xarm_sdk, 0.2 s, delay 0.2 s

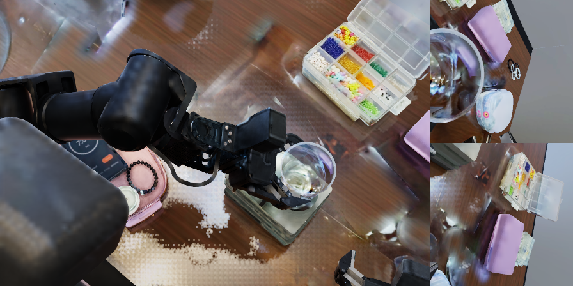R 360 -331 193, 78 22 -59, 27 -96 1, 107. L 388 -153 228, 45 -74 -50, -86 -51 0, 74. Camera 93 -199 1027, 30 22 -93, 60 -80 0
right.set_servo_cartesian([359.8, -330.8, 192.7, 178.9, -54.0, 16.7])
right.set_gripper_position(850)
left.set_servo_cartesian([388.2, -153.2, 227.7, 179.7, -60.1, -58.7])
left.set_gripper_position(589)

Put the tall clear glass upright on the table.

right.set_gripper_position(845)
left.set_servo_cartesian([419.1, -111.5, 227.2, 179.7, -60.2, -58.8])
left.set_gripper_position(397)
